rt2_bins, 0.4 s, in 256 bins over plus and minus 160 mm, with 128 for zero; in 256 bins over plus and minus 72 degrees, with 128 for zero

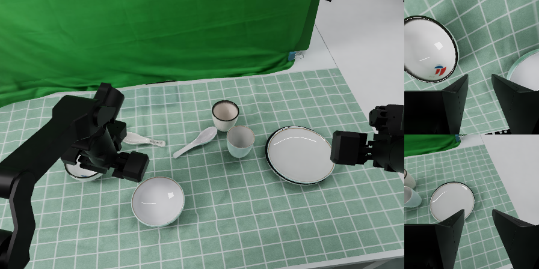R 285 -370 202, 60 -15 -78, -23 -97 0, 42. L 360 183 83, 5 2 -100, -37 -93 -4, 34. Camera -20 13 758, 56 -7 -82, -12 -99 0

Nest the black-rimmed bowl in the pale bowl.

0 128 128 128 128 128 128 131 153 144 132 149 124 115 152
